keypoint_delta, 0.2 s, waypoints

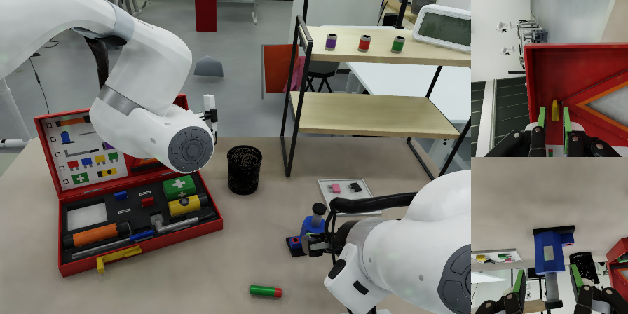R 187 503 406, -14 71 69, -98 -1 -19, 62. L -180 395 664, -36 34 87, 13 94 -31, 19. Camera 582, 2 61 79, 100 -3 0

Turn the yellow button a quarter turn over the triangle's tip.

R500500500495500499504500500 L498503508501505499500497502
